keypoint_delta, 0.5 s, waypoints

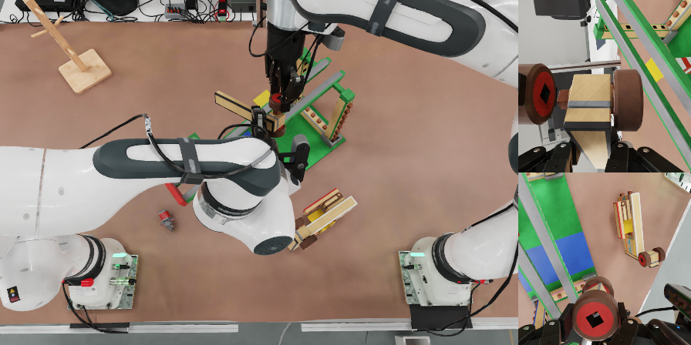R 41 607 403, -4 92 -39, 39 -35 -85, 52. L -15 658 395, -10 38 92, -4 92 -38, 32. Camera 1036, -1 94 35, 100 1 0

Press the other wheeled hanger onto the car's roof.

R500499501516485465485512532 L496499498504470513501528489
